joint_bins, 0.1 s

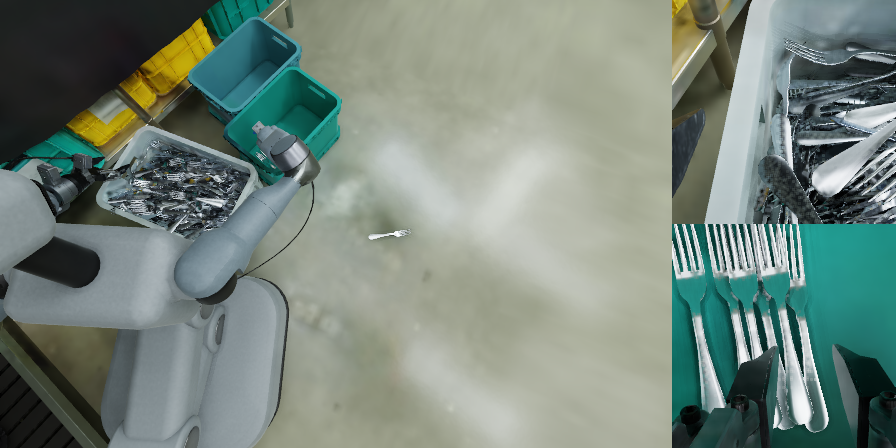R joints 14 64 -97 61 84 -25 2, 627 -190 135, 39 9 -92, 69 -68 23, 29. L joints 105 -46 -57 -126 -45 36 7, 415 339 374, 78 -20 -60, -24 -97 1, 101. Camera -36 -482 1365, 25 1 -97, 5 -100 0

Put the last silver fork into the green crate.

131 115 136 148 140 128 152 75 128 128 128 128 128 128 128 255
